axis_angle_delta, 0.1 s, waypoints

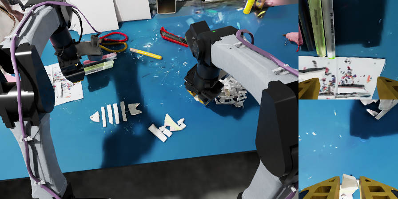R 324 -126 79, -1 0 -100, -69 -73 0, 18. L 423 266 63, -8 0 -100, -92 -38 8, 60. Camera 0 -5 719, 44 4 -90, 2 -100 -3

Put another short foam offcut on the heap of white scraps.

right position: 2.3 -5.2 -0.2; rotation: -0.01 0.01 1.00 4.2; gripper: 1.2
left position: -2.1 -3.8 1.7; rotation: 0.05 -0.17 0.98 20.5; gripper: 5.0
